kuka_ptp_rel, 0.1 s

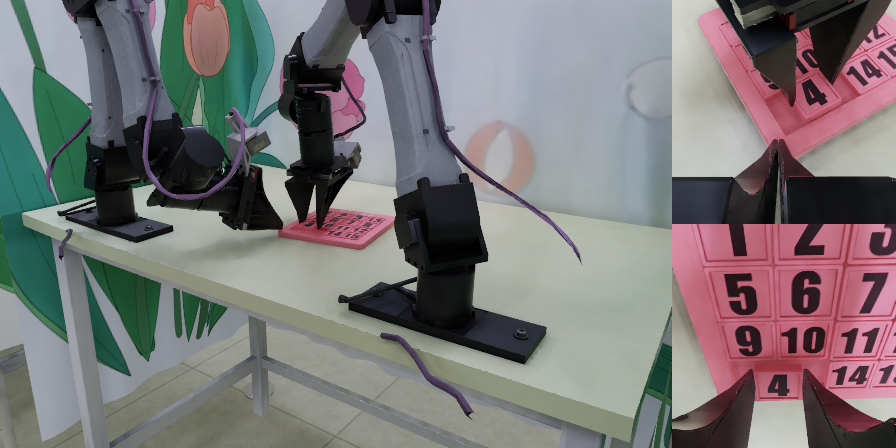R joints 60 116 83 -55 6 51, 170 9 26, 10 -1 -99, 15 -99 3, 30. L joints -97 94 19 27 -71 -44, 121 46 27, 91 -34 -24, -35 -94 -2, 0. Camera -529 -539 295, 78 55 -30, 58 -81 0

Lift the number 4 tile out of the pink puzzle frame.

R: PTP_REL {A1 0.07, A2 2.73, A3 3.51, A4 -1.73, A5 0.07, A6 0.08}
R: GRIP(18.7)
